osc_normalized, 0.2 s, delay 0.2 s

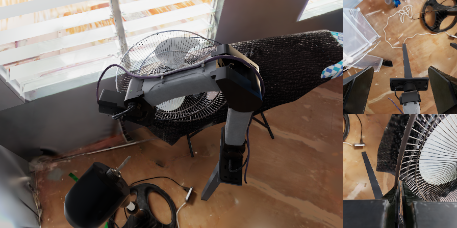R 306 -368 85, 17 -45 -88, -15 -89 43, 2. L 276 356 305, 44 -1 -90, -1 -100 0, 87. Camera 157 12 756, 10 -51 -85, -98 -18 0

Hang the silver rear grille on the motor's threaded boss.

[-0.014, 0.014, 0.112, -0.010, 0.010, -0.002, 1.00, 0.000, 0.000, 0.000, 0.000, 0.000, 0.000, -1.00]
